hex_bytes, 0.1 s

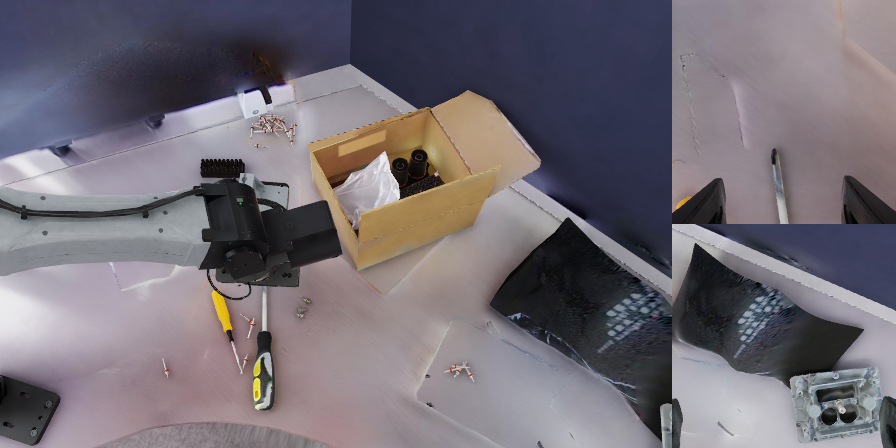R 414 512 182, 15 89 43, 95 -1 -31, 98. L -99 742 345, -2 92 40, 100 5 -5, 57. Camera 811, 0 88 48, 100 0 0

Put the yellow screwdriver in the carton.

8008008008008008000007CF7C18158277ED7B4897
